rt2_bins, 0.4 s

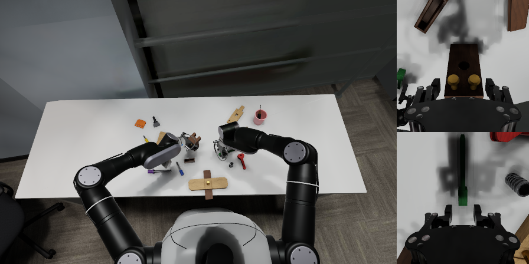R 462 -82 50, -2 6 -100, -96 -28 0, 30. L 510 69 88, 35 -36 -86, 71 71 -1, 63. Camera 59 29 1159, 43 0 -90, -5 -100 -2

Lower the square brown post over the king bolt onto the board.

0 128 128 128 128 128 128 142 131 126 119 128 128 128 11
